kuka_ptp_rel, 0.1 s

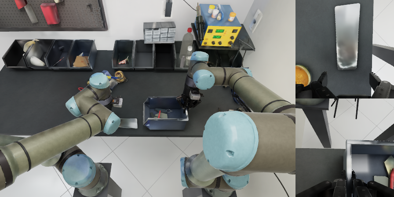R joints 88 -94 121 -99 -87 -2, 331 -169 126, -33 8 -94, 1 100 9, 10. L joints 53 -110 142 -122 -86 235, 313 259 89, 1 7 -100, -100 2 -1, 80. Camera -149 26 928, 57 1 -82, 1 -100 -1

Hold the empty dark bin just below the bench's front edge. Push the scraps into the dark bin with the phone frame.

R: PTP_REL {A1 0.00, A2 0.16, A3 0.04, A4 -0.19, A5 0.00, A6 0.00}
R: GRIP(0.0)
